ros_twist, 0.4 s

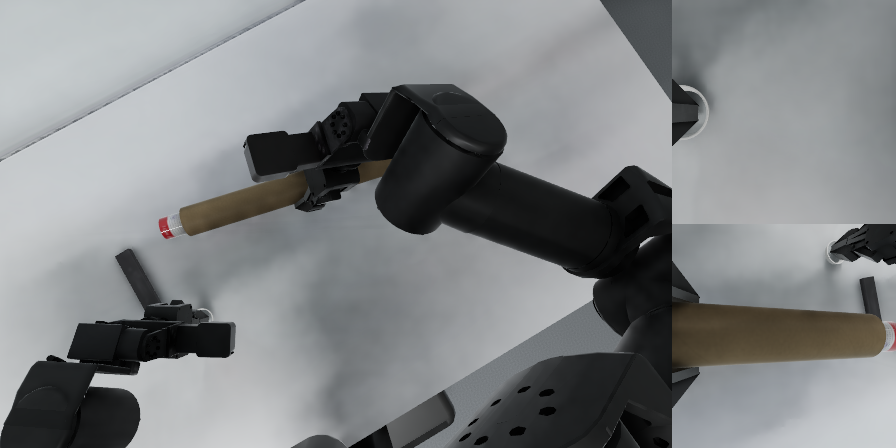R 318 -197 144, 10 49 -87, 98 -21 0, 46. L 221 81 22, -6 -10 -99, -86 51 0, 0. Camera 182 -188 712, 10 -5 -99, -49 -87 0

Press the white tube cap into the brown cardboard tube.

right_twist: {linear: {x: 0.000, y: 0.000, z: 0.000}, angular: {x: 0.00, y: 0.00, z: 0.00}}
right_gripper: {position: 0.001}
left_twist: {linear: {x: 0.000, y: -0.003, z: -0.010}, angular: {x: 0.23, y: -0.15, z: 0.02}}
left_gripper: {position: 0.000}
